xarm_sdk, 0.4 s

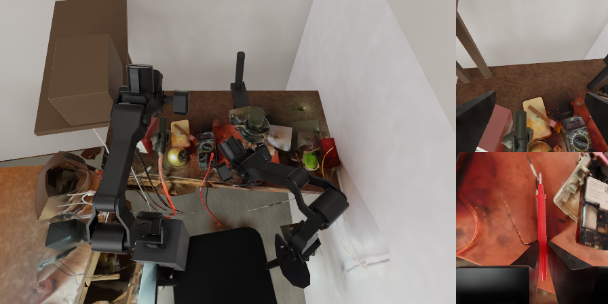R 295 -37 41, 57 -1 -82, 40 -87 29, 5. L 358 227 299, 78 -1 -63, -1 -100 0, 86. Camera -158 6 949, 47 2 -88, 8 -100 2
right.set_servo_cartesian([295.1, -36.6, 41.5, 160.3, -29.4, 34.8])
right.set_gripper_position(54)
left.set_servo_cartesian([357.9, 227.3, 298.6, -179.7, -51.0, -1.0])
left.set_gripper_position(850)

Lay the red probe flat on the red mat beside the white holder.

right.set_servo_cartesian([295.1, -36.7, 37.6, 160.6, -29.3, 34.7])
right.set_gripper_position(207)
left.set_servo_cartesian([357.9, 227.3, 298.5, -179.7, -50.9, -1.0])
